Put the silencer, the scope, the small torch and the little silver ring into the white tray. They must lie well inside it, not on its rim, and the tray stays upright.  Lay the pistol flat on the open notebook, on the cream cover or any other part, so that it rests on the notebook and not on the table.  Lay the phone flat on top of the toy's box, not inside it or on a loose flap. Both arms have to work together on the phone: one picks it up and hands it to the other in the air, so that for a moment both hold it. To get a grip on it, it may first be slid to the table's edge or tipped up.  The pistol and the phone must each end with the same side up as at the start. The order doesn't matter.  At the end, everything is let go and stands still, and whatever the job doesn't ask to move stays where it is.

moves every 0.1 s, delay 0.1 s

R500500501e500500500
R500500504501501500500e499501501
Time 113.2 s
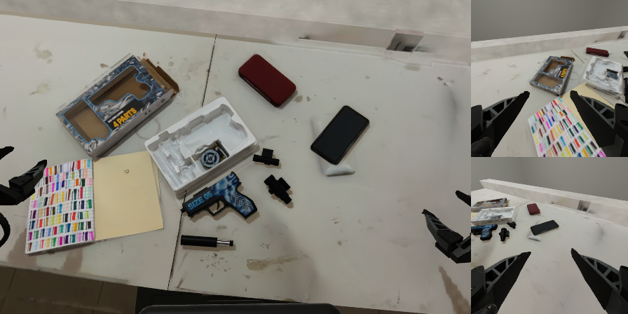C569 R597664290467558574592501540082e566646186 L396663315528558576593502464082e425653208

R501500509502502501500e499502502
R501499513503503502500e498503504
R502500517504505502500e497503504
R501500520505506502500e496504505
R501500522505507503500e495505506
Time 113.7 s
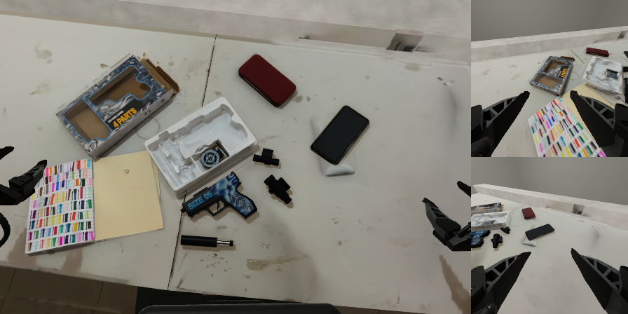C569 R599664297472553580594500533082e566648188 L396663315528558576593502464082e425653208

R502500525505508504500e496506508
R502501527506508504500e495506509
R502501528506509504500e495506510
R502501529505510505500e494507510
R501502530505510505500e494507511
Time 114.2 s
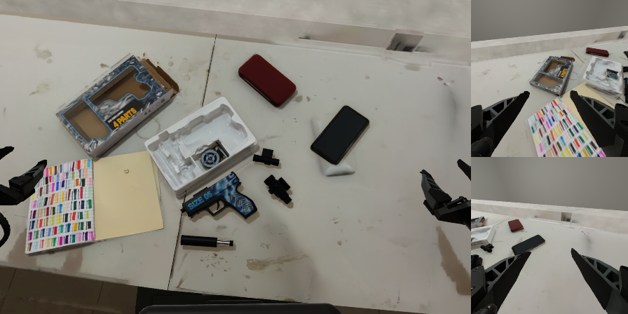C569 R602664311484543589599504516082e563650192 L396663315528558576593502464082e425653208

R501504530505511506500e493507512
R500506529504512507500e493507512
R499507528502512507500e493507513
R498509528501512507500e493507514
R496510527501512507500e492507515
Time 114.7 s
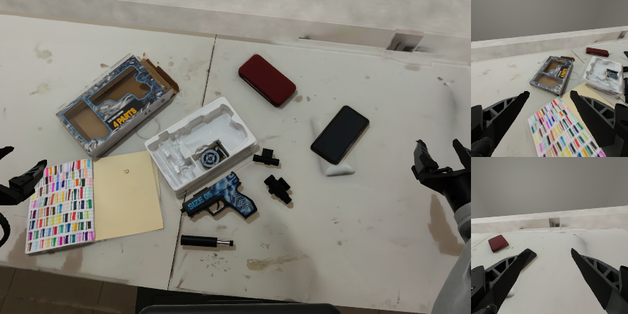C569 R604666324500537593599513495082e560653197 L396663315528558576593502464082e425653208

R493513525500512507500e491506515
R491514523499511507500e492506515
R488516522497511507500e492506516
R486517520496511507500e492505516
R482517518495510507500e491505516
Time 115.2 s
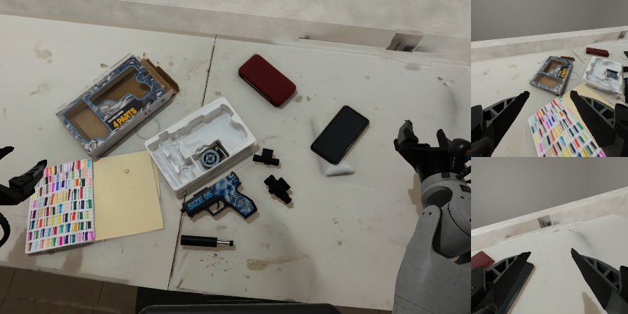C569 R602674336517540590593524472082e556656205 L396663315528558576593502464082e425653208

R480518515494509506500e491504516
R477517513494508505500e491504516
R475518511493507505500e491503515
R473517509492506504500e492503516
R472515507491506503500e492502516
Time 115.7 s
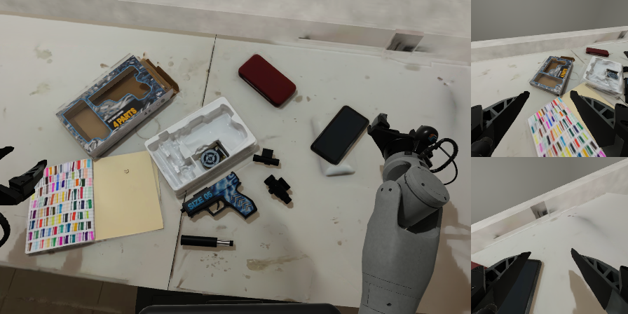C569 R592684342529554579583527451082e552658214 L396663315528558576593502464082e425653208

R471513504491505502500e492502515
R470510503491504501500e492501514
R471509501491503501500e492501514
R472506500492502500500e492500513
R474505498492502499500e493500512
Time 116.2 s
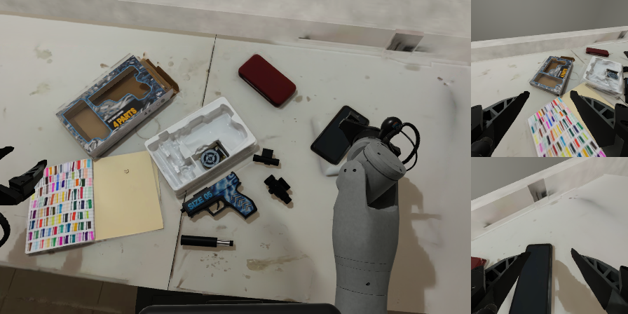C569 R580690342534566567578520441082e548659220 L396663315528558576593502464082e425653208

R475503497492501499500e493500512
R477501497493501499500e494500511
R479500497494501498500e495500510
R481499497494500497500e495499510
R483499497494500498500e495499509
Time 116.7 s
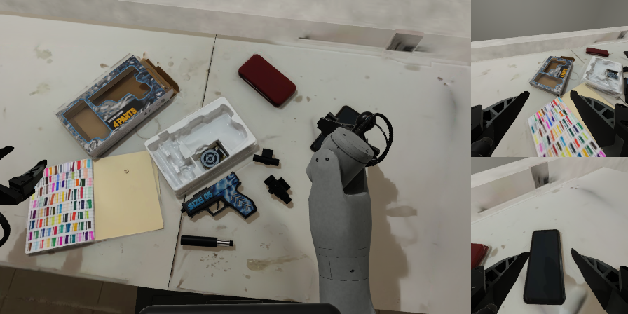C569 R569691340538574555577508436082e546659226 L396663315528558576593502464082e425653208

R486498497495500498500e496499508
R488497497497500498500e496499506
R490498498497500498500e497499504
R493498499e498500504
R495498500e499500502
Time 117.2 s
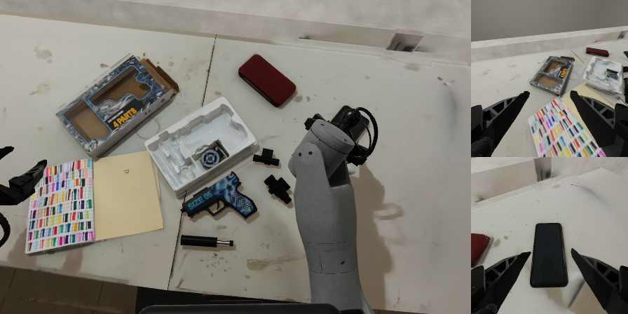C569 R564690338542576549576500435082e544659229 L396663315528558576593502464082e425653208

R497500500e499500500
hold
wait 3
R499504500
R499508499
R500511498
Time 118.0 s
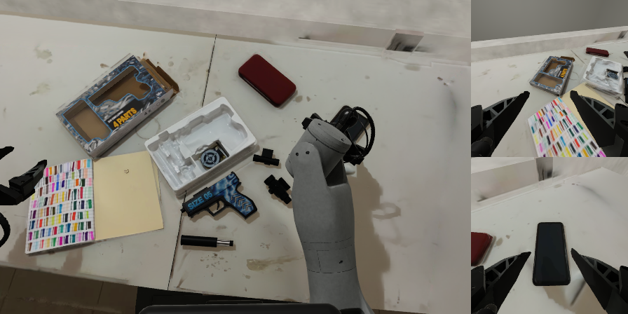C569 R562692338541577550576501435082e544659229 L396663315528558576593502464082e425653208

R500510498
R500509499
R500508499
R501507498
R501506498499499500500
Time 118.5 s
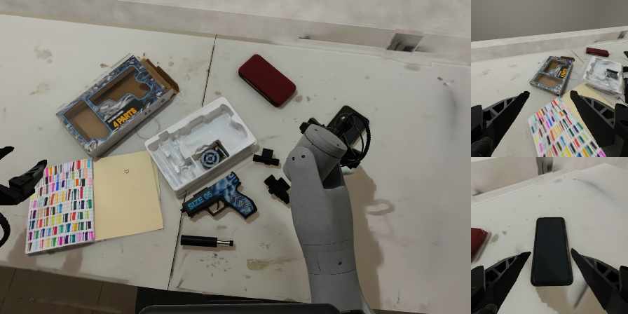C569 R562696337541577549576501435082e545659228 L396663315528558576593502464082e425653208

R501506499
R500505499
R501505499
R501505499
R501503499
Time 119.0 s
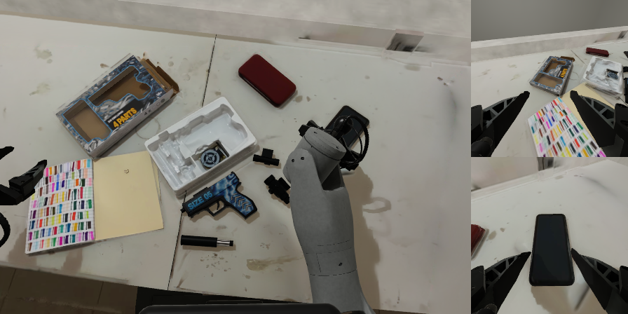C569 R562698337541577549577501436082e545659227 L396663315528558576593502464082e425653208

R501503499
R501503500
R501504500
R501504500
R501504500
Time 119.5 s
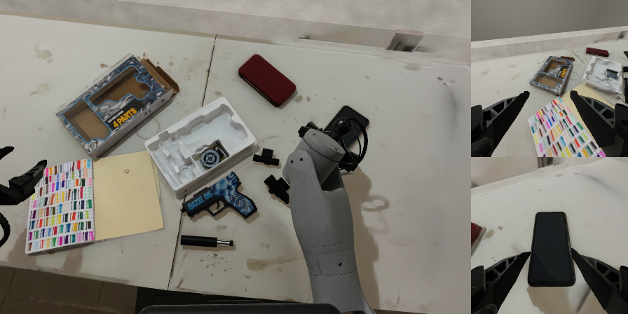C569 R562700337541577549577500436082e546659227 L396663315528558576593502464082e425653208

R501504500
R501504499
R501504499
R501504499
R501502500
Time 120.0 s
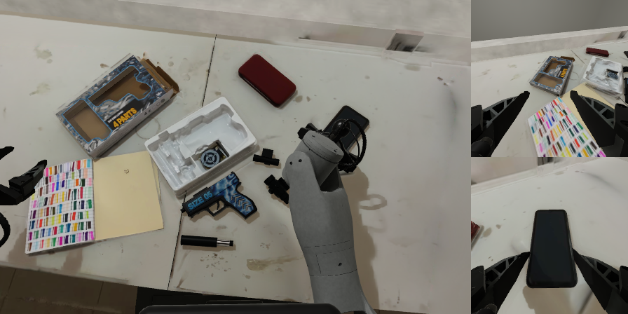C569 R562701337541577549577501436082e546659227 L396663315528558576593502464082e425653208

hold
hold
hold
R501500500500500499478
R501500500500500499478
R500500500500500500482
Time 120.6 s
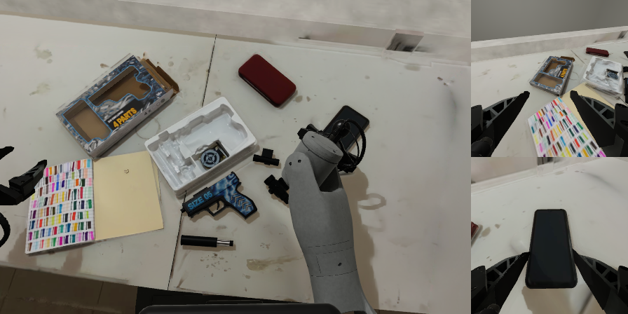C569 R562702337541577549577500436080e546659227 L396663315528558576593502464082e425653208

R500500500500500500482
R500500500500500500482
R500494500
R500488500
R500483501
R501486501
R501492501
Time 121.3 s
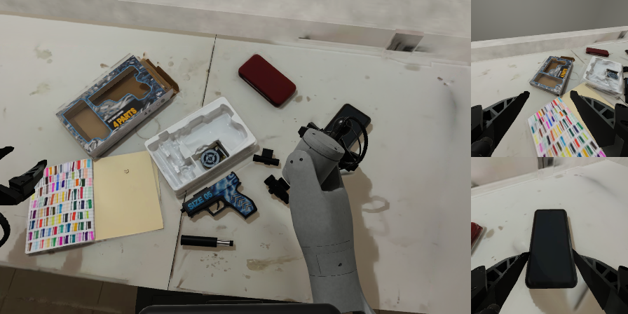C569 R562698337541577549577499436080e546659227 L396663315528558576593502464082e425653208

R500496501
R500498501
R500498501
R500498501
R500498501
R500498501
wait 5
R498497504502498500490e503500500
R492488516506494499490e511500503
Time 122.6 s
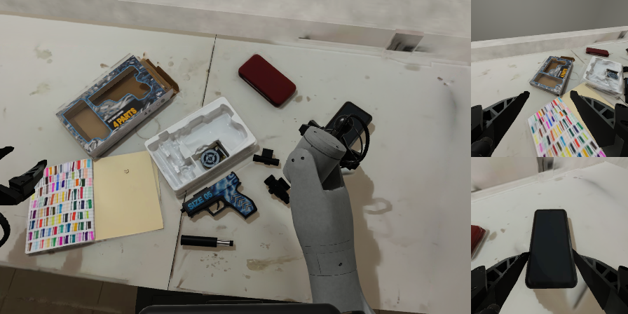C569 R562696337541577550577500436080e547659228 L396663315528558576593502464082e425653208

R484476531512489498490e523500507
R472465542518484498490e533498511
R461459544520478498490e540495513
R450458539520473497490e546491515
R443460529520470496490e551486516
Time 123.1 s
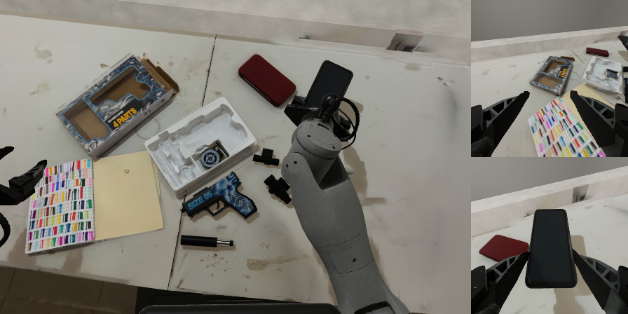C569 R548681356524558578592512462080e561657232 L396663315528558576593502464082e425653208

R437469514518467496490e552481515
R438481498514466495490e552476513
R445493483511466494490e550472511
R454503471507468495490e547469508
R467513463504471494490e541469505
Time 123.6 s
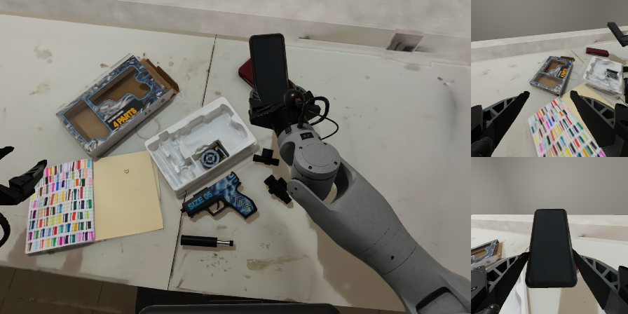C569 R517669357473534590596509525080e586646238 L396663315528558576593502464082e425653208

R478517461502475495490e535470502
R488518463500480496490e527474501
R494514470499485497490e520479500
R499509482499492498490e511487500
R501503494500497499490e504495500
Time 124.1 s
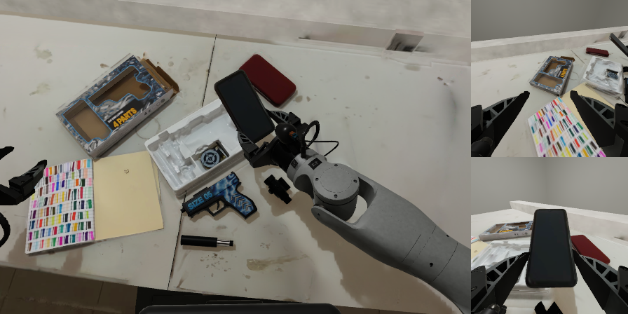C569 R508677340444535575581502559080e601633239 L396663315528558576593502464082e425653208

hold
hold
hold
hold
hold
R495500499500498500490e499500503
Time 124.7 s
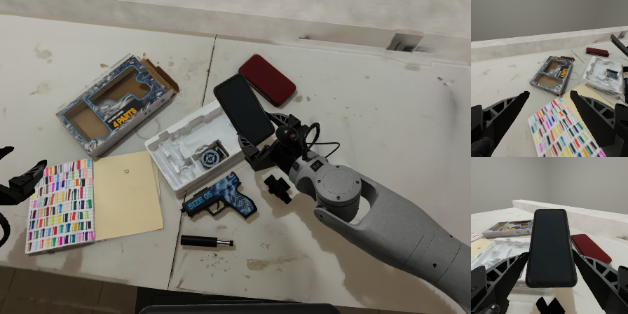C569 R508677339443536574580502560080e602632240 L396663315528558576593502464082e425653208

R482500497499492499490e496500510
R465501494499485497490e492500521
R453501490499479495490e488498531
R448502484498474492490e485494538
R452503481497471490490e483489543
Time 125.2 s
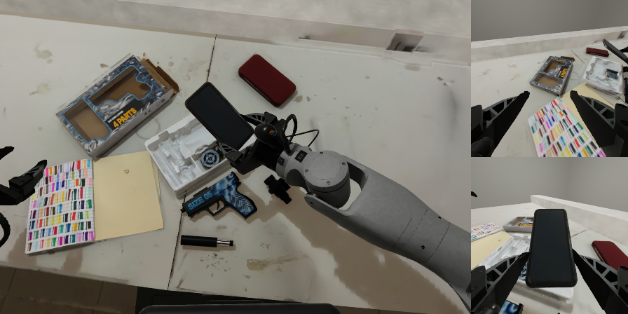C569 R492678335428541556561499579080e599631249 L396663315528558576593502464082e425653208

R461505480497470487490e482482546
R475508482497472484490e481476545
R488508484496475482490e482472542
R500506489496480481490e483470536
R508503495497485483490e486471529
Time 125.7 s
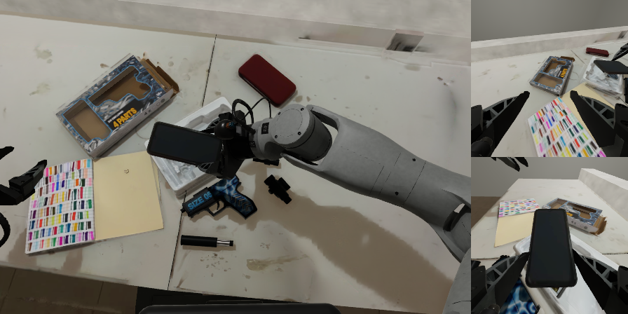C569 R478682324425565512514498599080e591621270 L396663315528558576593502464082e425653208

R510501499498489487490e489476521
R508501501499494492490e494485512
R503501501500498497490e497494504
R501502499
R500502498
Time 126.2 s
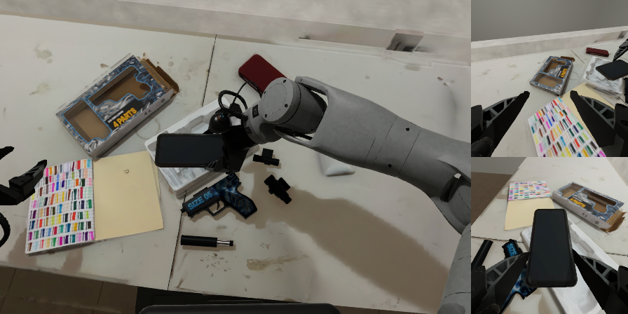C569 R481683323435576500500500600080e587613278 L396663315528558576593502464082e425653209

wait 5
L503500502500501500500e499500501
L512499509501504500500e497500505
L524497518502509500500e494500511
L535495525502513499500e491499517
L546493530503517499500e488498521
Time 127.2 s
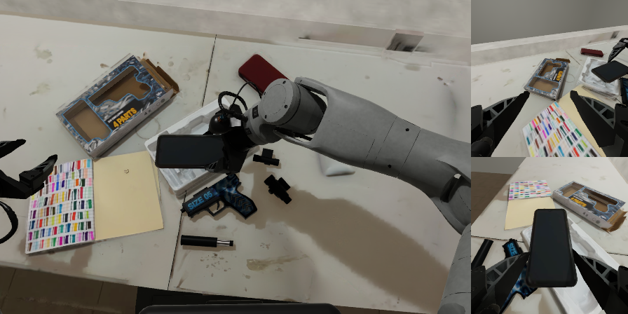C569 R481683323436576500500500600080e587613278 L403662320535557574590502456082e423652211

L554492531503520500500e486497525
L560494529502522501500e485496527
L564494525502524502500e484494529
L565497519501525503500e484492530
L563500512500525504500e484490530
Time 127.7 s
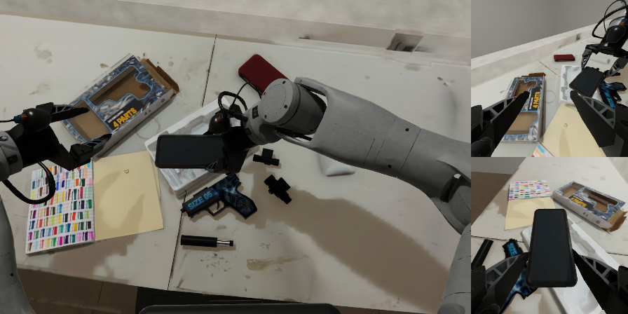C569 R481683323436576500500500600080e587613278 L434660332561555557566505425082e416650224

L558504506500524506500e484488529
L551509500499523507500e484486527
L543513494497522507500e484484526
L534516490496520508500e484483524
L525519488496518509500e486483521
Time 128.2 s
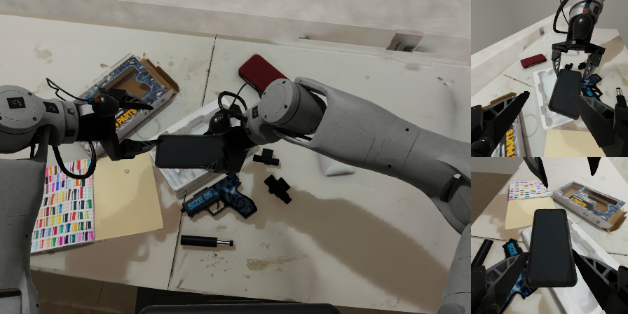C569 R481683323435576500500500600080e587613278 L461665332572564527529507404082e409644238

L517520486496516508500e487483518
L509519486496513508500e488484515
L503518488496510508500e490486512
L500514489496508506500e492488510
L498510492497505504500e494491507
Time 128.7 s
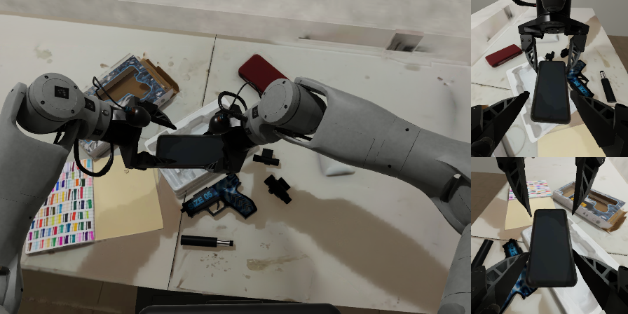C569 R481683323435576500500500600080e587613278 L468675324567574504504502400082e403636246

L497506496498503503500e496495504
L498503499e499498502
hold
hold
hold
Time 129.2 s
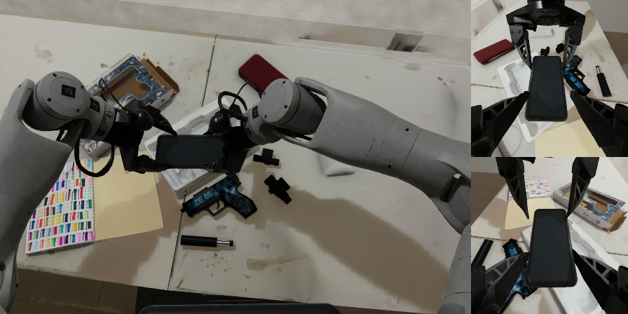C569 R481683323435576500500500600080e587613278 L467678323564577500500500400082e402634248

hold
L501502501
L502503502
L503503502
L502503503e490488503
L502503502e488485504
L496504501
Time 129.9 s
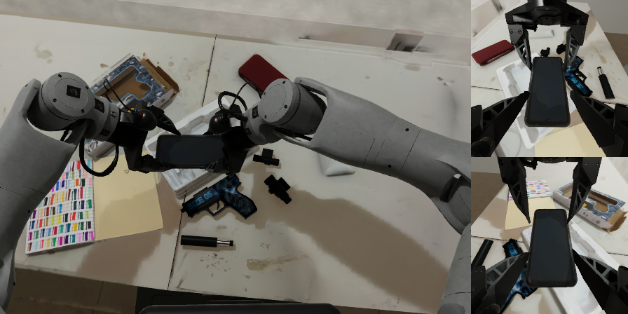C569 R481683323435576500500500600080e587613278 L469679323565576499500499400082e401633249

L499504501
L500504501
L500505500e493491501
L500505500e492489502
L497505501
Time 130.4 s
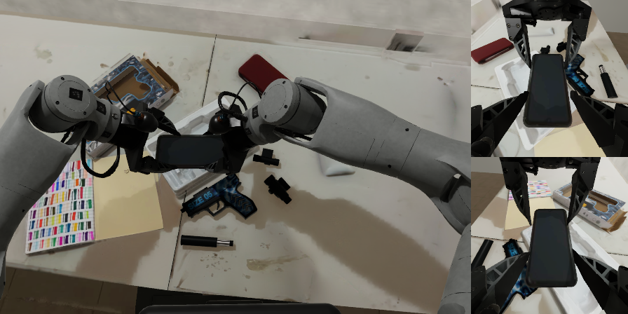C569 R481683323435576500500500600080e587613278 L468682323564577499499499400082e399630250

L499504501
L500503501
L501502500
Le496495501
Le496495501
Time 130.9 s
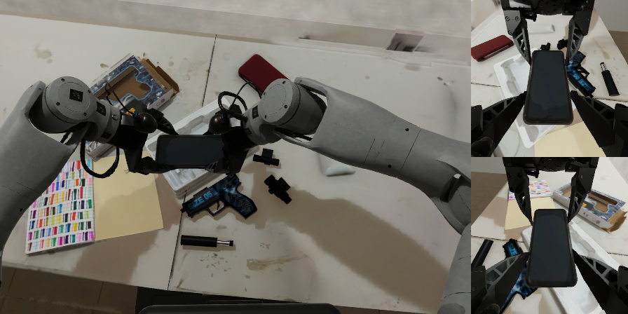C569 R481683323435576500500500600080e587613278 L468683324564577499500499400082e398628250

hold
hold
hold
hold
L500499500501500499481
L500499500501500499481
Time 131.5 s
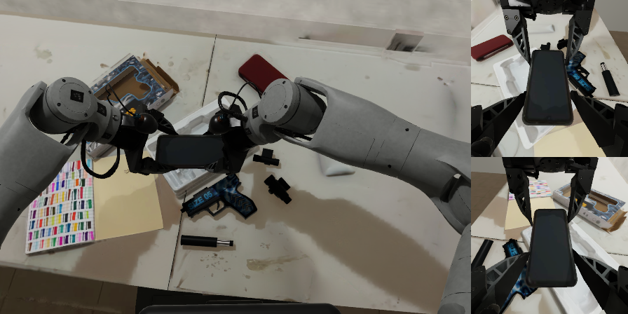C569 R481683323435576500500500600080e587613278 L468683324564577500500500400081e397627251

L500500500500500500485
L500500501500500500485
L500500501500500500485
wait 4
R500500500500500500514
hold
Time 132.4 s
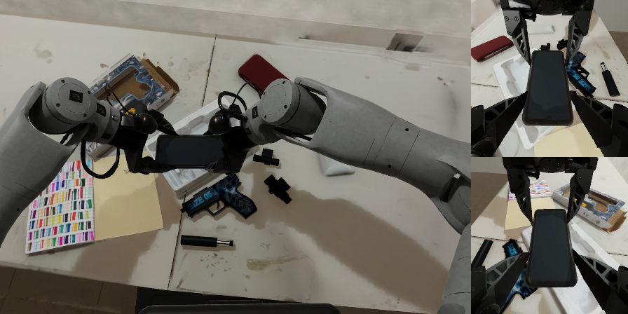C569 R481683323435576500500500600080e587613278 L468683324564576500500500400079e397627250

hold
hold
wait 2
R504495500
R508490500
R510488501
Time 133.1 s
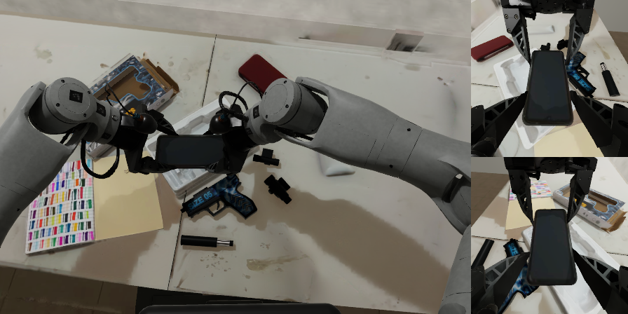C569 R482682322435576500500500600082e588612278 L468683324565576500500500400079e397627250

R510488501
R510489501
R509488502
R510488501
R508490501
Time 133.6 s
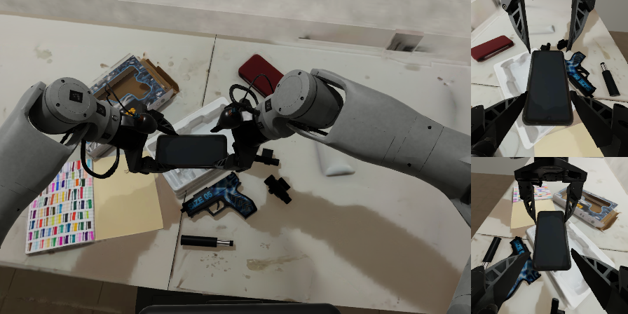C569 R487676322435576500500500600082e592609276 L468683324564576500500500400079e397627250

R504496501
hold
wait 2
L496501504499498500490e499498501
L485505516498491499490e496493503
L466510532497482498490e493487504
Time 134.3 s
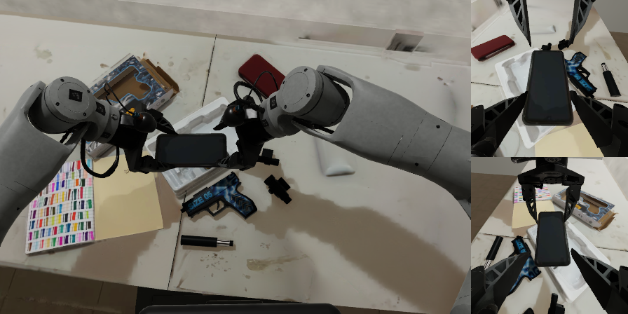C569 R488674323435576500500500600082e593608276 L466683327566575503505499400079e396625251

L443513545496474498490e491482505
L424511553497468499490e490479505
L409508552499465501490e489478504
L405503545500467502490e490480503
L414500533501473502490e493484502
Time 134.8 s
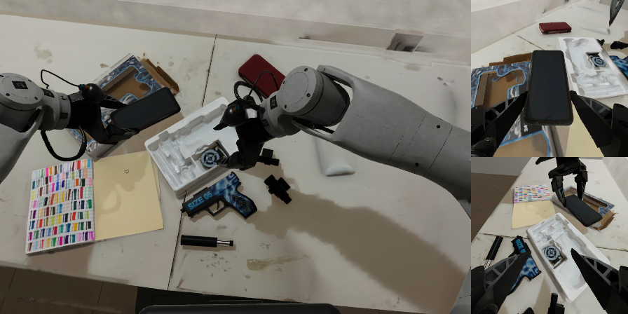C569 R488674323435576500500500600082e593608276 L434688350559574532553494415079e393618253

L443497519501483501490e496490501
L476499506500493501490e498495500
L496499502
hold
hold
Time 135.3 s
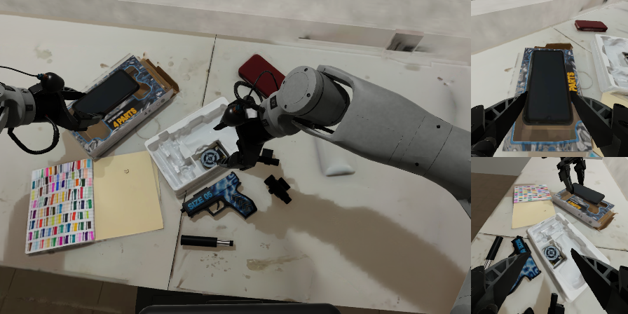C569 R488674323435576500500500600082e593608275 L415688357549575544569496428079e391614254

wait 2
L499506500e502502501
L499517500e506507504
L501521499e507509505
L502514498e504506503
L501505499
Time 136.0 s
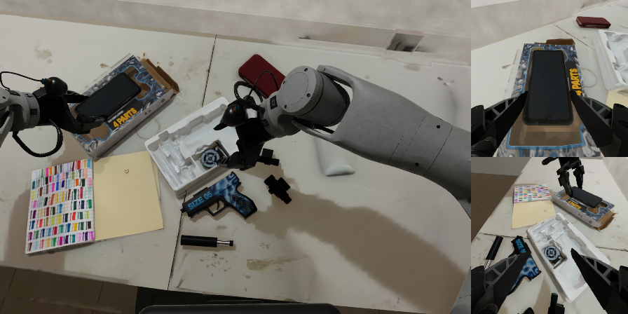C569 R488674323435576500500500600082e593608275 L415693358550575544570496428079e393616255

L500502499
L500502499
hold
hold
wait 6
L500501500500500500514
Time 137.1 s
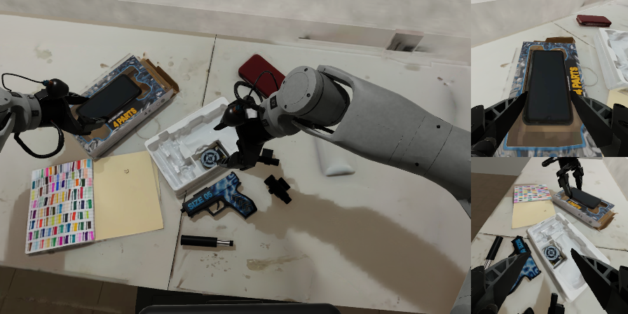C569 R488674323435576500500500600082e593608275 L415694357550575544569496428079e393616255

L500503500
L500502500
L500502499
L500496499
L500490499
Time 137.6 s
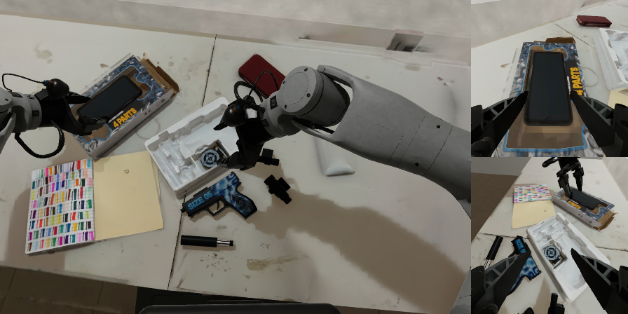C569 R488674323435576500500500600082e593608275 L415694358550575544569496428082e393616255

L499485499
L499484500
L499484500
L499484500
L499484501
